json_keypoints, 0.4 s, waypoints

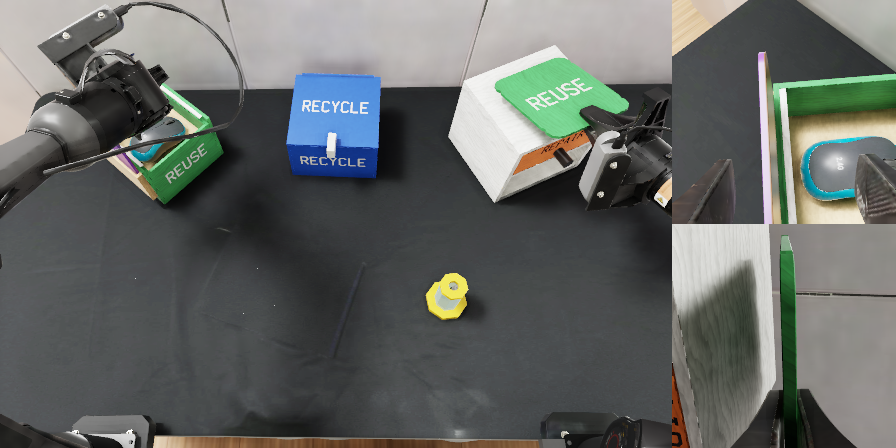R 409 -320 191, 89 39 -23, 21 9 97, 4. L 431 328 199, 49 54 -69, 73 -68 -2, 52. Camera -1 -5 718, 44 3 -90, 0 -100 -3
{"right": {"points": [302.1, -366.2, 219.3, 406.6, -320.9, 179.5, 411.8, -318.6, 203.2]}, "left": {"points": [372.5, 262.7, 281.1, 457.2, 302.8, 197.9, 404.6, 352.2, 199.6]}}

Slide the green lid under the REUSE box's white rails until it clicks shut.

{"right": {"points": [301.6, -333.1, 252.0, 403.3, -281.1, 213.7, 407.4, -278.7, 233.1]}, "left": {"points": [433.0, 276.0, 279.7, 511.8, 320.6, 192.2, 458.7, 374.1, 204.9]}}
